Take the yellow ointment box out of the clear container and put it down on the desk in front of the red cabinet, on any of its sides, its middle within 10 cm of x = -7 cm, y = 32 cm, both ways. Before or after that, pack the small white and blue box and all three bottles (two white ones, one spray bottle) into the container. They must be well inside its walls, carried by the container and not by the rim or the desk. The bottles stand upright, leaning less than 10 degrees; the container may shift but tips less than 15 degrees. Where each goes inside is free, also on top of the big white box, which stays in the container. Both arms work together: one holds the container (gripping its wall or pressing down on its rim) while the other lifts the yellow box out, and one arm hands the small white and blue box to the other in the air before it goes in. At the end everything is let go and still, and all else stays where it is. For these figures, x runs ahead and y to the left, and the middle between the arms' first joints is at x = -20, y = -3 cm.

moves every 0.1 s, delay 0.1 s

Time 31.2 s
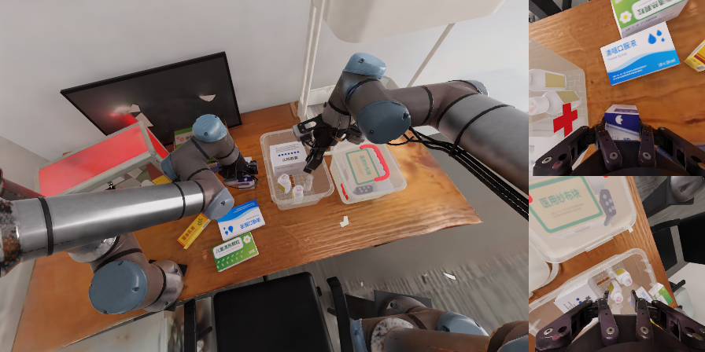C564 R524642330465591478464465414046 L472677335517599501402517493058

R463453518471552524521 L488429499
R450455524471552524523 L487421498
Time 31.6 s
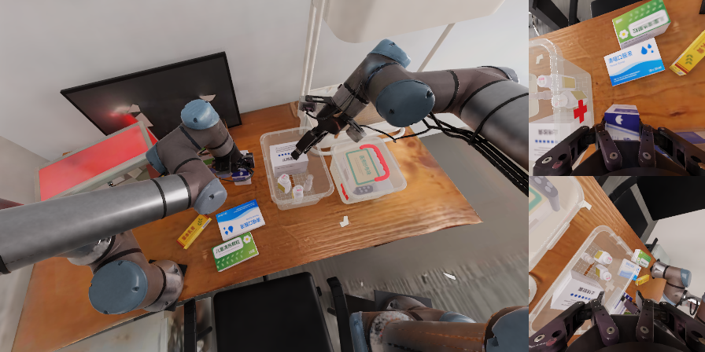C564 R514631335438576479442438446067 L469660335517599501402517493058

R437470526471550524521 L513421489501503475490
R448482519475542521513 L531423483501504464490
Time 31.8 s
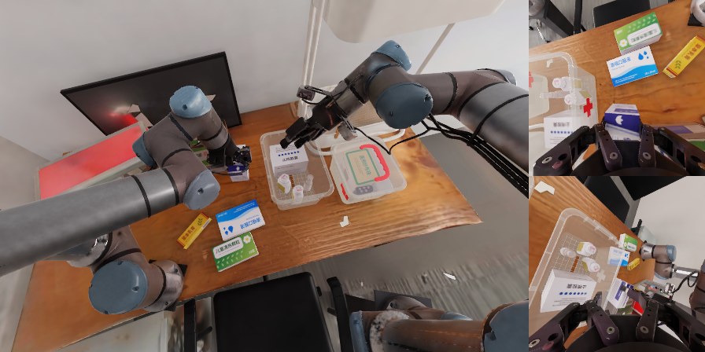C564 R504626340425565488440425473081 L470648334526597501404526494058

R460490512479535518510 L546425478502505457490
R474495506486523512500 L547437477502504460490
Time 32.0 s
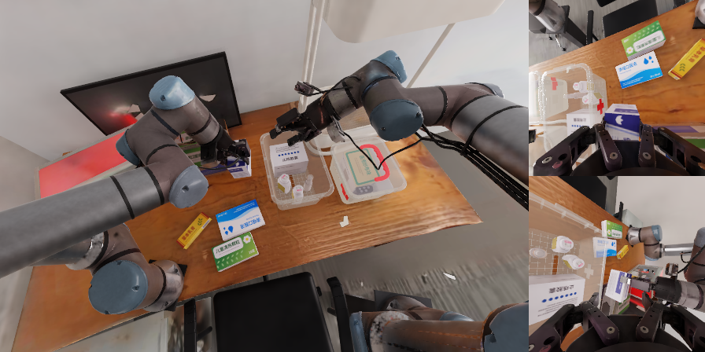C564 R499625342419559493442420486088 L474641332538593501408538495058

R485497502491514508500 L544447479502504465490
R492499500495507504500 L531464484501503476490
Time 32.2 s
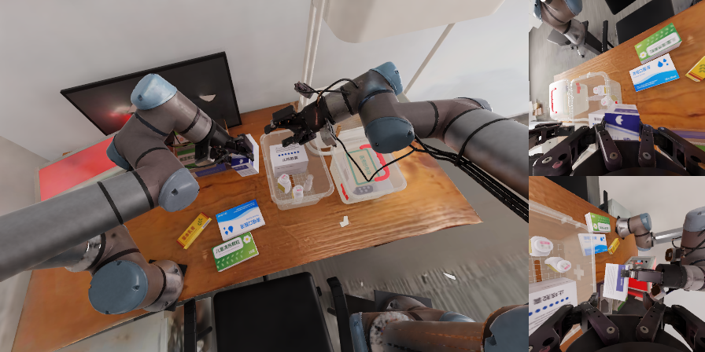C564 R496624342416555498445416496088 L480634330553585501415553498058

R496499500498504502500 L519478489501502485490
L510488494500501492490
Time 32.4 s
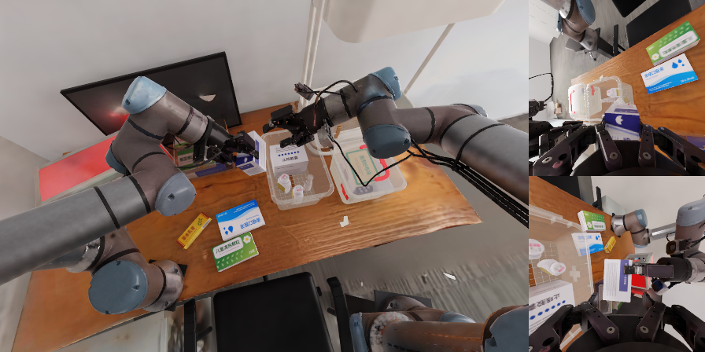C564 R496624342415553499447415499088 L484629328561579501421561499058

L504495497500501496490
L502498498
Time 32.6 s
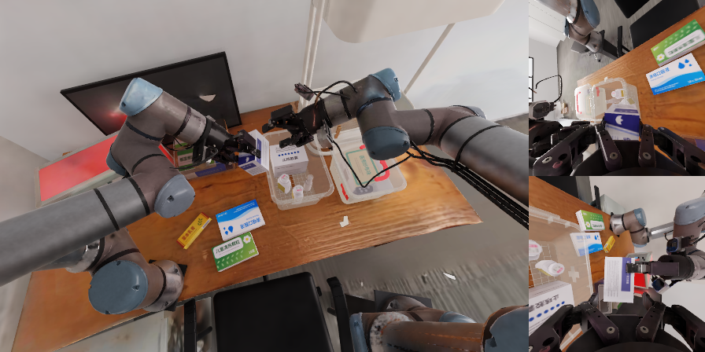C564 R495624342415553500447415500088 L485628327563577501423563499058

hold
hold
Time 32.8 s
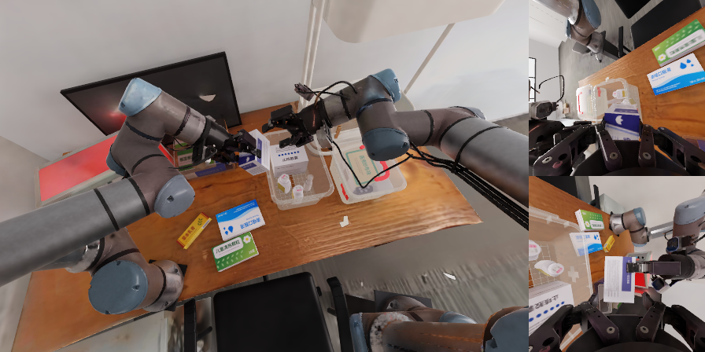C564 R495624342415553500447415500088 L485628327564577501423564499058

hold
hold
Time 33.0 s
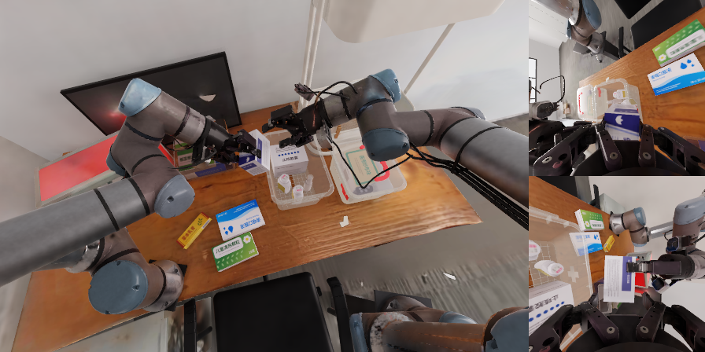C564 R495624342415553500447415500088 L485628327564577500423564500058

hold
R494506498498500500500
R488511497497501500500
R479516497497501500500
R473521498497501500500
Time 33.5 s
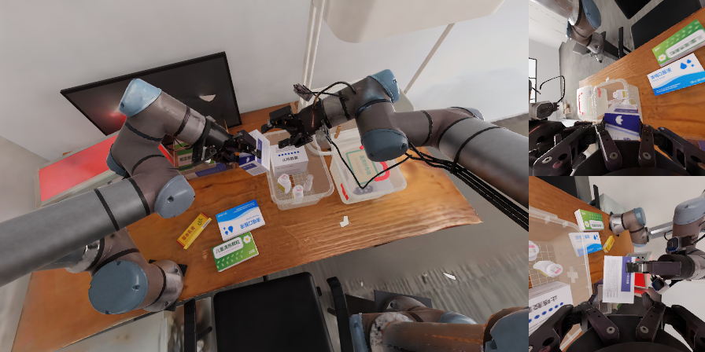C564 R493625342415553499447415501088 L485628327564577500423564500058

R470522498
R469522499
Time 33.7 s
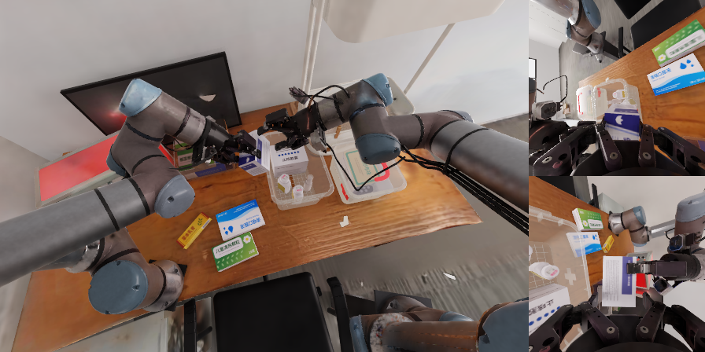C564 R489628342415553499447415502088 L485628327564577500423564499057

R476517499499501500492
R484512500499501500492
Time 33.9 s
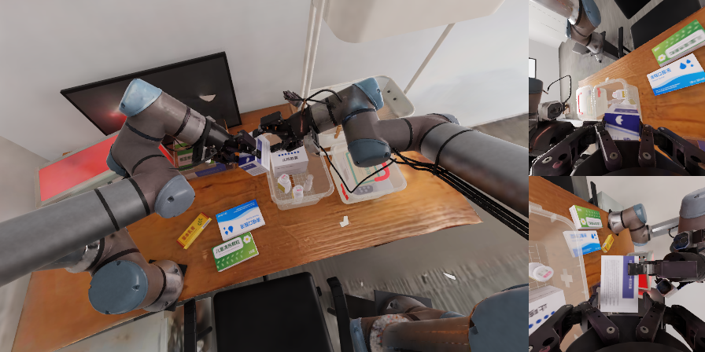C564 R486630341415553499447415502088 L485628327564577500423564499057

R491508500499501500460
R496505500499500500460
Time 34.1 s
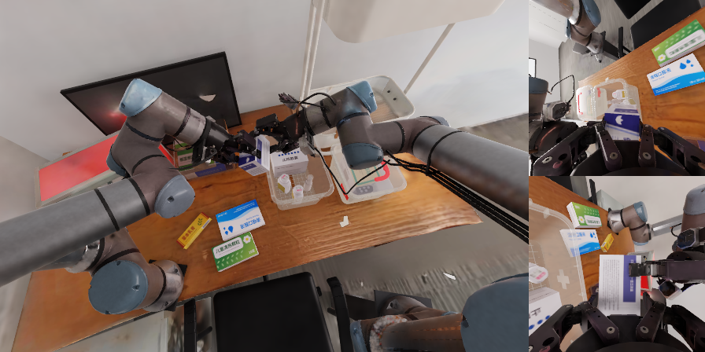C564 R485631341415553499447415502081 L485628327564577500423564499057

R499503500499500500460
R500502500499500500460
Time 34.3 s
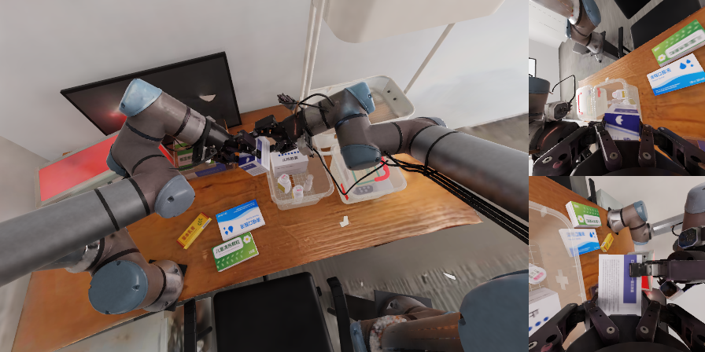C564 R485631342415553499447415503069 L485628327564577500423564499057

R499500500500500500460 L500499500500500500530
R500500500500500500460 L500499500500500500530
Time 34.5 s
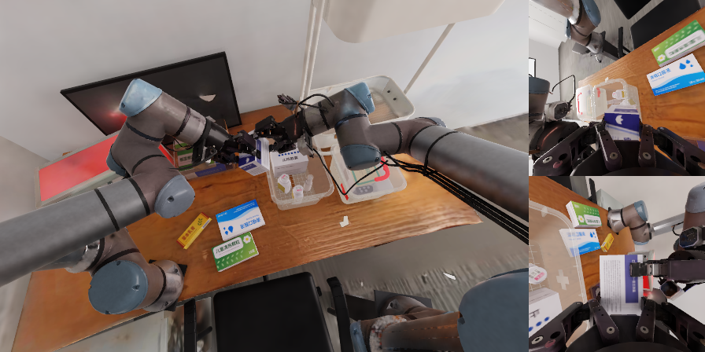C564 R484631341415553499447415503069 L485628327564577500423564499057

R500500500500500500460 L500498500500500500530
L500498500500500499530
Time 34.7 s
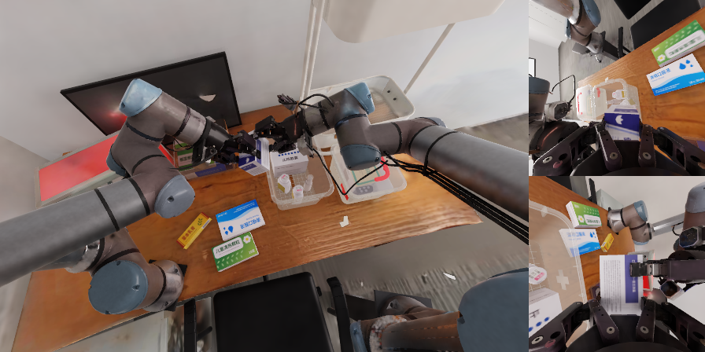C564 R484631341415553499447415503069 L485628327564577500423564499058

L488486501500500499529
L476474501500500500512
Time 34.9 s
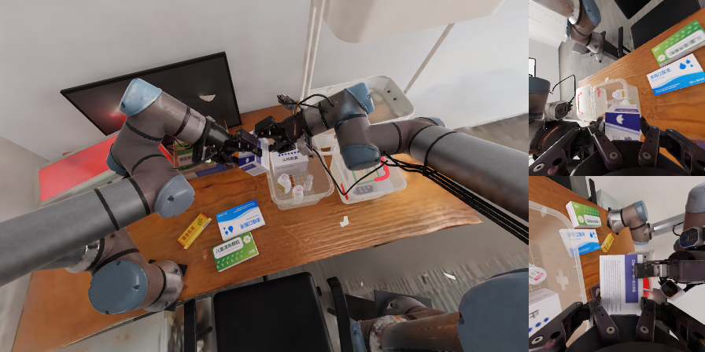C564 R484631341415553499447415503069 L484627327564577500423564499087

L461471507500500504500
L452472513499500509500
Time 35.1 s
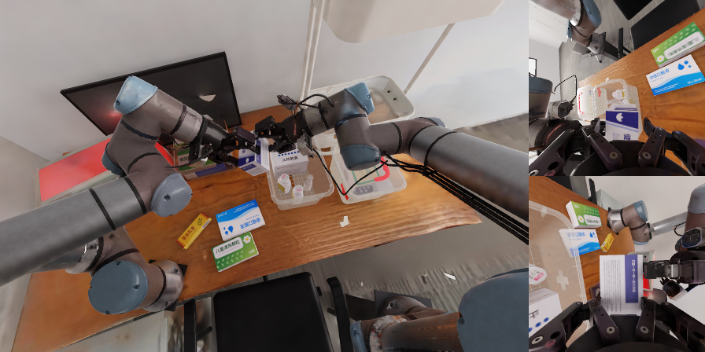C564 R484631341415553499447415503069 L481625327564577500423564499087

R504500502501499491490 L446494525497501519500
R507499505502497482490 L444515535496501528500
